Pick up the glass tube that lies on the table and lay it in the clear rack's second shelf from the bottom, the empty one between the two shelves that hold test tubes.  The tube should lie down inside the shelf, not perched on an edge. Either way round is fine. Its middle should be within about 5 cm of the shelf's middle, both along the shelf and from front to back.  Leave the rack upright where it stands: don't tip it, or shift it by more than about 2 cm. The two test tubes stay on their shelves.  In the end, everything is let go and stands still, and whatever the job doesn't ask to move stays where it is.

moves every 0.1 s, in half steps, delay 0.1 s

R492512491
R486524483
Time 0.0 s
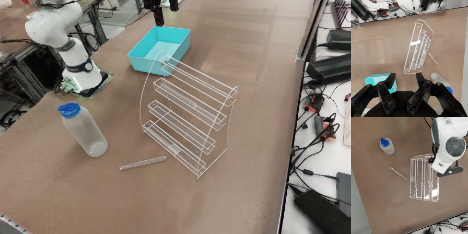C549 R486577410501600504451504413063e381515466

R472546468500498500500
R463562455499494501500
R463558455499492501500
R458560454499488501500
R457562452499484501500
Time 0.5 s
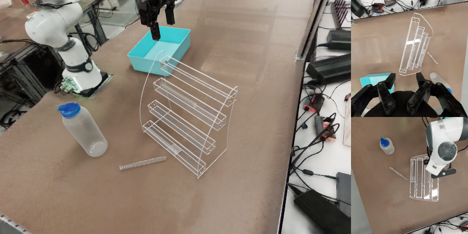C549 R481585405499600506452504413063e380515465

R453566448497482503500
R460552458496486501500
R460554455496484501500
R458558454494482503500
R453566448496480504500
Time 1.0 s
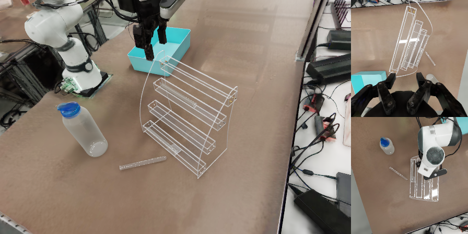C549 R474596398496600506458504409063e380515464

R461554457496484504500
R461556454496482504500
R463558450496480504500
R457566444497478506500
R466554453497482506500
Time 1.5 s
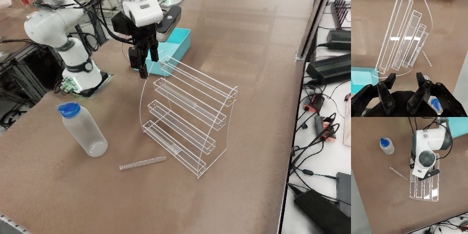C549 R466609390492600505468502405063e380515462

R463556450497480506500
R463558447496478504500
R459566443496476504500
R466554453496482504500
R463556453497482506500
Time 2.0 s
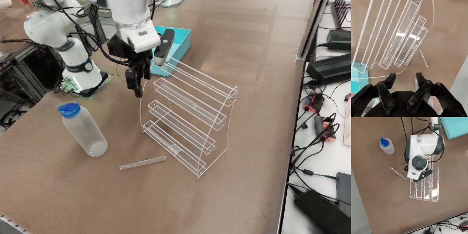C549 R460619383488599504477502403063e383516459

R461558448497480506500
R459564443497476506500
R466554450497480506500
R464556448497480506500
R464560448497478506500
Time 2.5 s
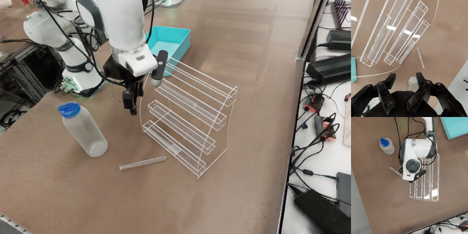C549 R452631375484599503488501401063e386518454

R460566444497476506500
R466554453496480504500
R466558450497482506500
R464560448497480506500
R460566444497478506500
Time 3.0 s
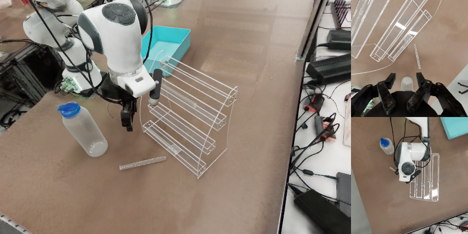C549 R447641369480598501498501400063e389521450

R467554451497482503500
R467560451499482504500
R467562451499482504500
R464570446497480506500
R471558453496484504500
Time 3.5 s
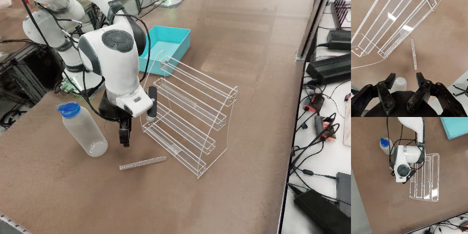C549 R440652361477597500507501400063e393524445

R474558456497484503500
R478552460497486503500
R480546461497486503500
R484538466497488503500
R489534469497490503500
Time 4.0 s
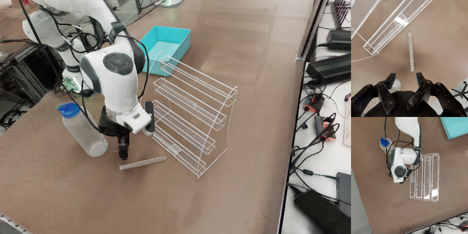C549 R435663356475597498513501401063e396529440

R492528472497492500500
R495522472497492500500
R496518473497492500500
R496516473497494500500
R499512476497494500500
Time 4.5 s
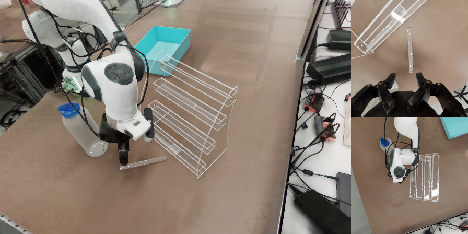C549 R433669355474597497516502401063e398531438

R499512476497494500500
R500514477497494500500
R499512479
R499508479
R500504480
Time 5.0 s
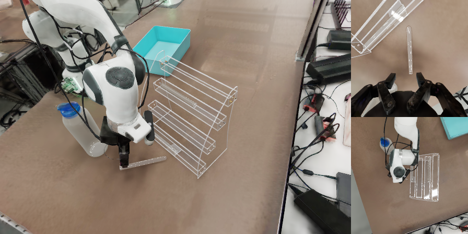C549 R433671354474597497516502401063e399532437

R500500480
R500498480
R500498480
R500498480
R500498483
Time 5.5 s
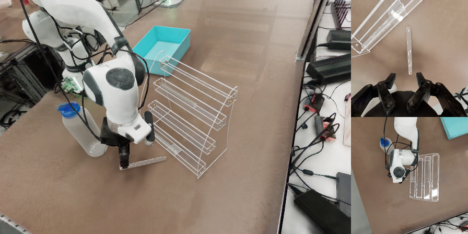C549 R433671353474597497517501401063e399533436

R500500489
R503502494
hold
R503502503
R503500503
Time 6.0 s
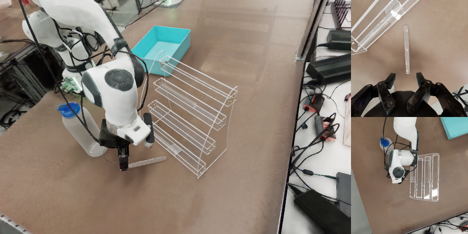C549 R433671351474596495519500402063e399533435

R501500504
R503500503
R501500504
R501500504
R501500504
R501500504
R501508501
R500518500
R497530497
R496536496
R497536494
R499532496
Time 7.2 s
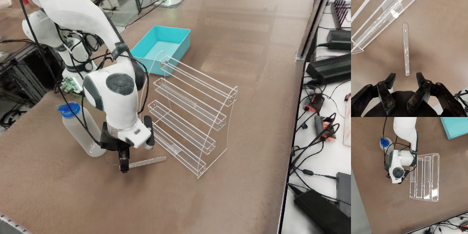C549 R432676351474596495519500402063e401535434

R503526497
R504520499
R504514499
R504512501
R504512501
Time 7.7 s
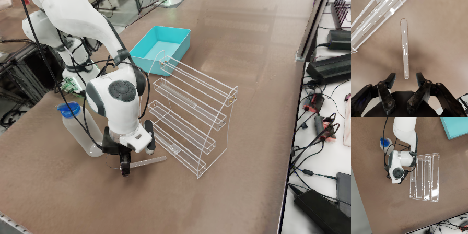C549 R432680350474596495519500402063e402537432

R504512501
R503510500
R503506500
R503504500
R504500501
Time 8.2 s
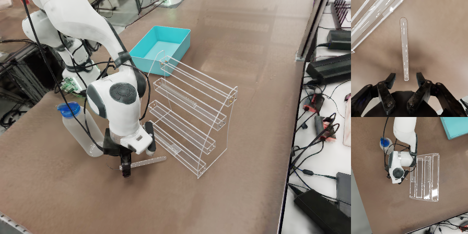C549 R432682350474596495519500402063e403538432

R504500501
R503500503
R503500503
R503500503
R503500503
R503500503
R503500503
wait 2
R501500501500500500460
R501500501500500500460
R501500501500500500460
R501500501500500500460
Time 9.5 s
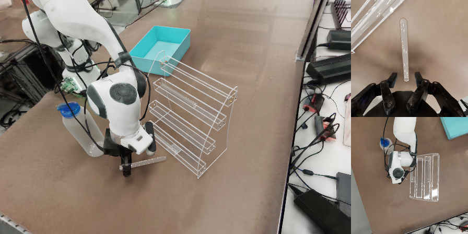C549 R432682350474596495519500402047e402538431

R501500501500500500460
R501500501500500500460
R500498500500502500467
R500498500500502500474
R500500500500502500482
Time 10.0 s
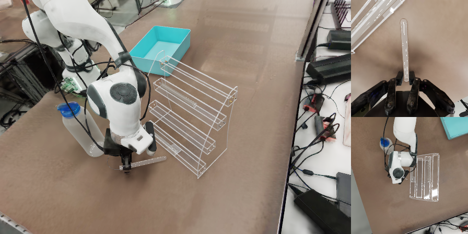C549 R432682350474596495520500402016e402538431

R499500501500502500483
R499500501500502500484
R499500501500502500484
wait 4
R499488501
R499478501
R494452500503506500490
R490426501507510502490
R479388504514520506490
R472360508522530509490
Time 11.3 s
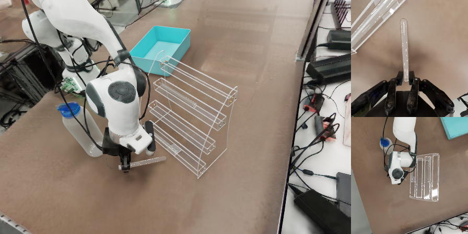C549 R432676349473596498516502401016e401537432

R478348518527536510490
R490350527528540509490
R513370540529542510490
R533388552531542512490
R553408558529542513490
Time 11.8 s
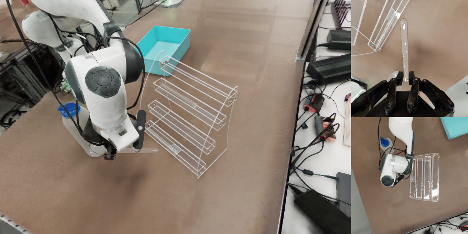C549 R430650353471593520491518402016e398534433

R567424558529542513490
R574440557529540513490
R577452554529538513490
R561466538524528513490
R561470538522528512490
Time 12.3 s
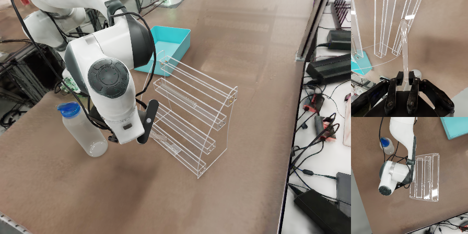C549 R441639364473587541469532411016e401538430

R567470541524530513490
R560470539521528510490
R564470541521528510490
R570472544521528510490
R567472544521526510490
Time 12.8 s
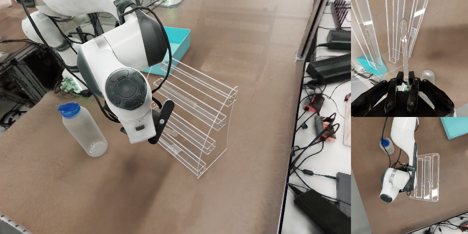C549 R453635371477580555452540422016e405546425

R567480544520524509490
R561486541518522510490
R554490539517520509490
R540490530513514507490
R532494525511512506490
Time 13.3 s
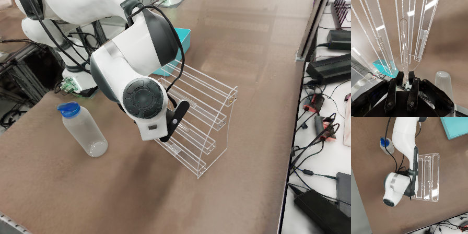C549 R465633380483573566440545434016e408554422

R525494523508510506490
R521496522508508506490
R518496522508506506490
R517496520508506506490
R515498519507504504490
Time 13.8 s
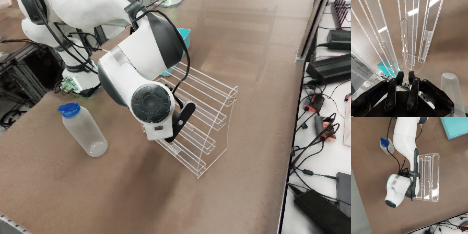C549 R469634382485571568437546438016e410556421

R514500517507502504490
R511502517504502504490
R508498514
R505496511
R504494510
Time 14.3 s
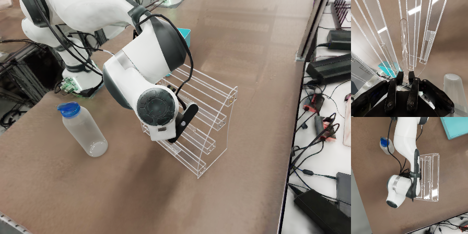C549 R471636383485570570436547439016e410558421

R504492510
R504492510
R504492510
R504492510
R503492509
R501494507
R500496506
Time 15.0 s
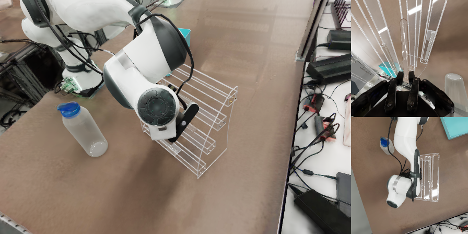C549 R471635384486570570435547440016e410558421

R499496504
R497496503
R497496503
R497496503
R497496503
R497496503
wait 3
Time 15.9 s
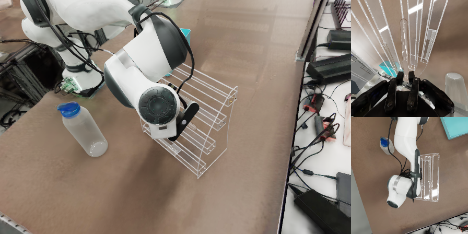C549 R471635385485569570435547440016e410558421

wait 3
R503510500500502500490
R504518501
R507530504501506499490
R510540504500508497490
R513546504500512497490
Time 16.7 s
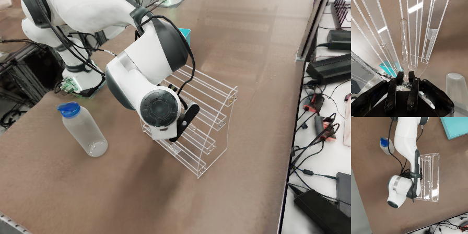C549 R471636385485568571434547441016e411559421

R511544506497512497490
R510538507497512497490
R508530506497512497490
R507526507497510497490
R506522506497510497490
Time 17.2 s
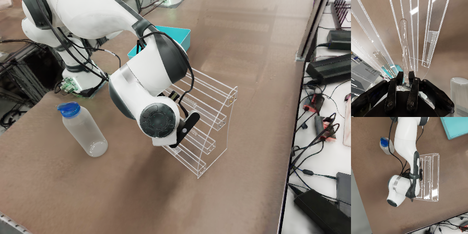C549 R473643386490568573431548446016e411559420

R504520507496508499490
R504518507496508499490
R504514507496508499490
R504510507496506499490
R501506507497506497490
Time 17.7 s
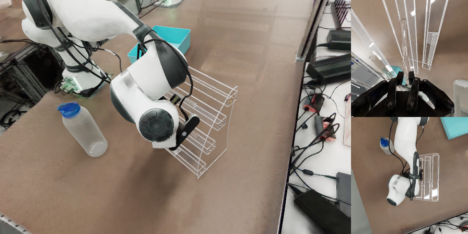C549 R474646387492568573429548448016e411559420

R500504506494504497490
R500504506494504497490
R499504504494504497490
R499504504
R499504504
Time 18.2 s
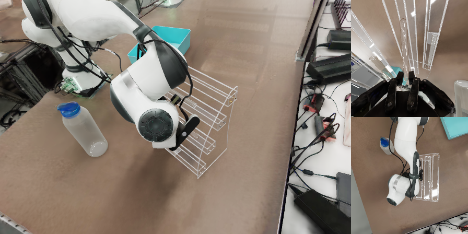C549 R475646387493568573429548448016e411559421

R499502504
R499502504
R499502504
R499502504
R499502504
R496502507
R491502511
R488506511
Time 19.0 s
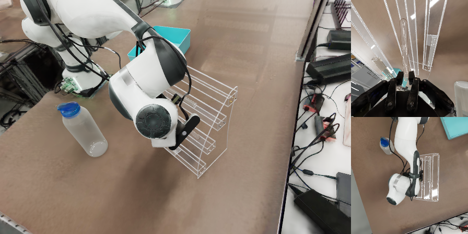C549 R476646386495570571429547448016e411557421

R490510510
R491510505
R493510504
R496510504
R494510503
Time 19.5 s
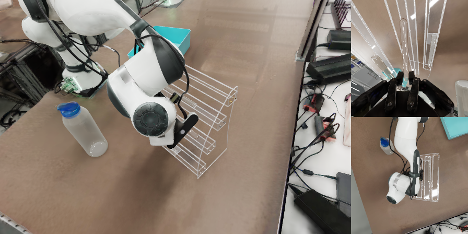C549 R475646387495570571428547449016e410555422

R496510504
R494508503503498500514
R494508503503498500509
R496508501503498500509
R496508501
